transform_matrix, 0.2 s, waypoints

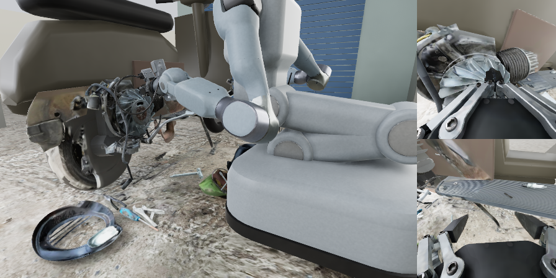R 414 -456 371, 76 31 -58, 36 -93 -2, 101. L 488 133 467, 92 -34 -18, -30 -93 20, 0. Camera -317 909 551, 49 -83 -26, -86 -51 -1
right matrix: 0.546 0.361 0.756 0.414 0.191 -0.932 0.308 -0.456 0.816 -0.024 -0.578 0.371; gripper: 0.101
left matrix: 0.236 -0.299 0.925 0.488 0.135 -0.932 -0.336 0.133 0.962 0.204 -0.180 0.467; gripper: 0.000

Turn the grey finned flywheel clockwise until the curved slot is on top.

left matrix: 0.231 -0.304 0.924 0.483 0.137 -0.930 -0.340 0.132 0.963 0.205 -0.173 0.471
